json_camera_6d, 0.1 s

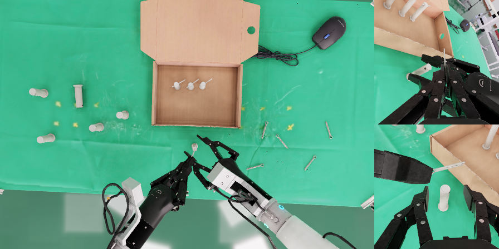R 19 59 832, -65 -54 53, 61 -79 -7, 52. L 8 94 771, 59 -74 34, 67 20 -72, 2. Camera 871, -1 4 -100
{"right": {"position": [0.019, 0.059, 0.832], "rotation": [-0.455, -0.275, -0.847, 0.607, -0.792, -0.069], "gripper": 0.052}, "left": {"position": [0.008, 0.094, 0.771], "rotation": [-0.458, -0.646, -0.611, 0.668, 0.204, -0.716], "gripper": 0.002}}

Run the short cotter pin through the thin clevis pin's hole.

{"right": {"position": [0.022, 0.068, 0.843], "rotation": [-0.420, -0.366, -0.830, 0.704, -0.709, -0.043], "gripper": 0.053}, "left": {"position": [0.006, 0.094, 0.772], "rotation": [-0.434, -0.642, -0.631, 0.678, 0.228, -0.699], "gripper": 0.000}}
